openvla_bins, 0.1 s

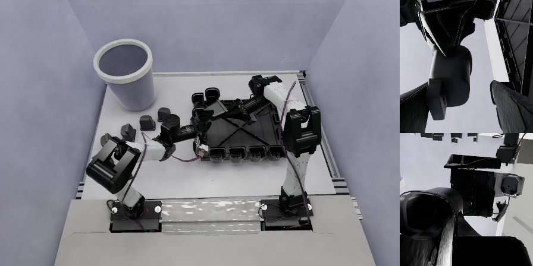R 98 -70 899, -84 46 30, 31 84 -44, 5. L 46 -57 904, 94 -23 23, -7 54 84, 76. Camera 960, -1 -49 -87

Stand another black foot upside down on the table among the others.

128 128 128 128 128 128 0 129 128 128 128 129 128 224
